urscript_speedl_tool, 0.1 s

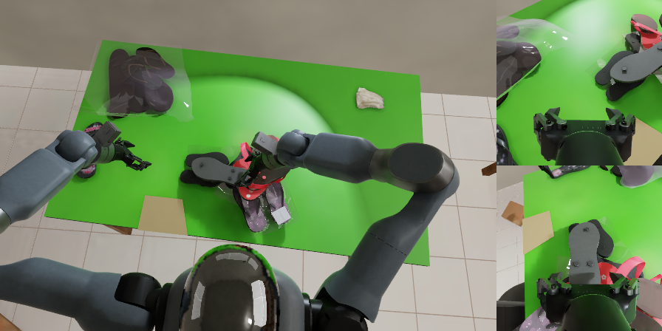R -14 1123 385, -51 86 5, 36 16 92, 93. L -349 1099 439, 30 90 30, 70 0 -72, 91. Camera 1257, 1 94 34, 100 -1 0

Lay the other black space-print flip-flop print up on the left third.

speedl(in_tool([0.002, -0.008, 0.103, 0.00, 0.00, 0.00]), a=5) # right
rq_move(24) # right
speedl(in_tool([0.000, 0.000, 0.000, 0.00, 0.00, 0.00]), a=5) # left
rq_move(29) # left
